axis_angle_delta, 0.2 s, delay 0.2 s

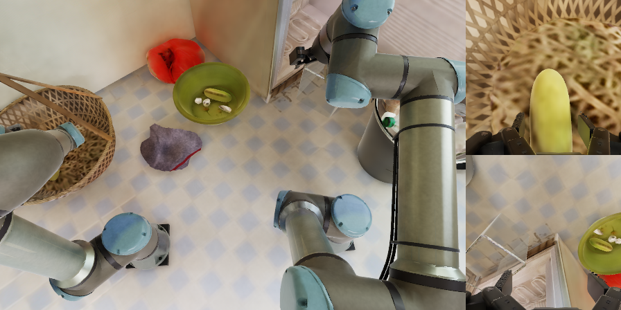R 369 -233 425, 48 0 -88, 0 100 -1, 87. L 322 687 80, 24 13 -96, 36 -93 -4, 65. Camera -184 16 991, 46 -2 -89, -8 -100 -2

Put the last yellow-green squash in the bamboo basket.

left position: -0.2 -0.1 0.5; rotation: -0.51 -0.85 -0.15 0.3; gripper: 6.5
